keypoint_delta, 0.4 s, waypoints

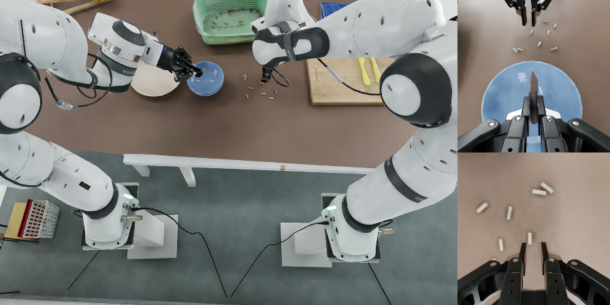R 130 889 643, -6 100 -4, 18 5 98, 21. L -105 836 622, 76 65 3, 4 0 -100, 11. Camera 923, 0 93 37, 100 0 0

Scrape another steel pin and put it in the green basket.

R493516491514503513513499504 L500500500499500510500500489
